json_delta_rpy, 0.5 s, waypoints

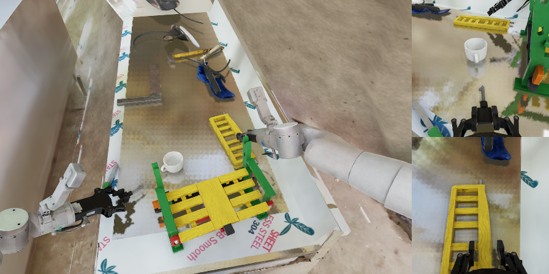R 712 -155 49, 75 17 -64, 22 -98 -1, 35. L 534 251 38, 47 -78 -42, -85 -52 1, 23. Camera 121 71 694, 68 -10 -73, -15 -99 0

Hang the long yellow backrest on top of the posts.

{"right": {"position": {"x": 29.6, "y": 7.8, "z": -27.0}, "rotation": {"roll": 0.0, "pitch": 0.0, "yaw": 0.1}, "grip": 0.50}, "left": {"position": {"x": 0.0, "y": -0.7, "z": 1.7}, "rotation": {"roll": -0.1, "pitch": -0.2, "yaw": -0.3}, "grip": 0.00}}
